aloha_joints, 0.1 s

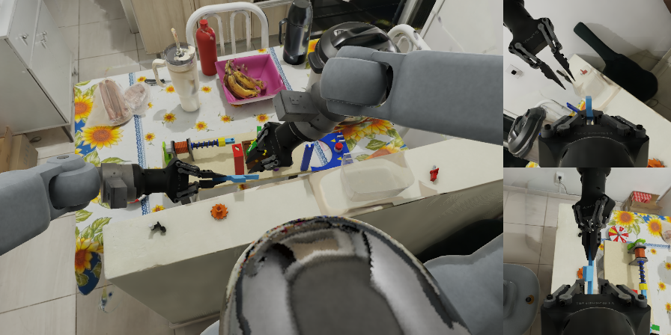R joints -82 -56 63 119 92 -20 -40, 367 -40 422, 18 50 -85, 98 -1 20, 21. L joints 98 45 -41 -116 -42 -46 8, 376 21 380, 3 -92 -38, -64 28 -72, 11. Camera 4 48 1019, 51 -13 -85, -25 -97 0
[1.718, 0.783, -0.711, -2.029, -0.738, -0.798, 0.146, 0.11, -1.424, -0.985, 1.094, 2.077, 1.611, -0.342, -0.706, 0.21]

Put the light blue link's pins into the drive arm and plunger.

[1.762, 0.772, -0.700, -2.016, -1.003, -0.806, 0.299, 0.00, -1.423, -0.986, 1.093, 2.077, 1.612, -0.341, -0.706, 0.21]
